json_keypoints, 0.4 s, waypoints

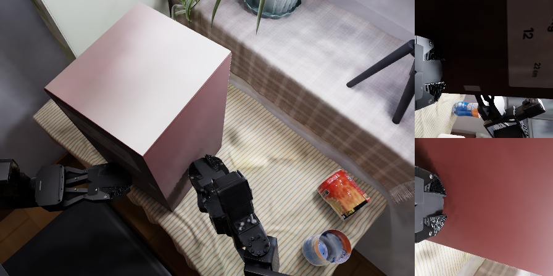R 340 -26 152, 31 84 -45, 94 -34 1, 0. L 204 62 162, 78 -61 -12, -61 -79 0, 0. Camera 189 -185 768, 30 28 -91, 68 -73 0
{"right": {"points": [302.5, -126.2, 206.4, 330.3, -22.6, 151.7, 349.1, -29.4, 152.0]}, "left": {"points": [109.5, 134.8, 176.2, 197.5, 53.7, 162.4, 209.7, 69.5, 162.3]}}

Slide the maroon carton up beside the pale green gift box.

{"right": {"points": [305.4, -108.5, 207.0, 331.8, -4.0, 153.4, 350.7, -10.6, 153.5]}, "left": {"points": [118.3, 147.3, 180.4, 209.8, 70.3, 166.1, 221.3, 86.6, 166.0]}}
